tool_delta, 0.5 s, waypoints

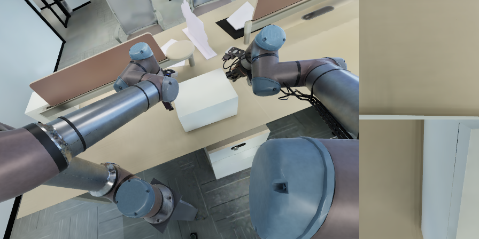R 112 598 579, -25 87 42, -96 -17 -22, 0. L -210 611 507, 5 100 1, -23 0 97, 87. Camera 1012, -21 82 53, 97 25 0

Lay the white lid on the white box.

R489504461500500500500 L507500460500500500501
